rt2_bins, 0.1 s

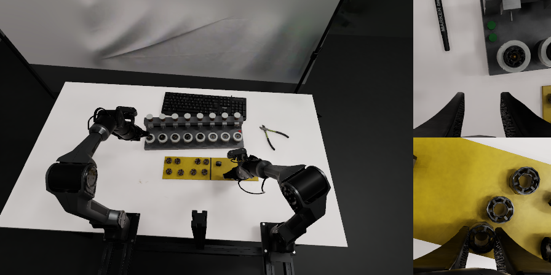R 250 -159 31, 26 6 -96, 28 -96 2, 24. L 339 301 139, 25 -1 -97, -4 -100 0, 33. Camera -131 -20 983, 50 1 -86, 6 -100 2

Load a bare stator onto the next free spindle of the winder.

0 137 135 135 129 127 132 224 128 128 128 128 128 128 171
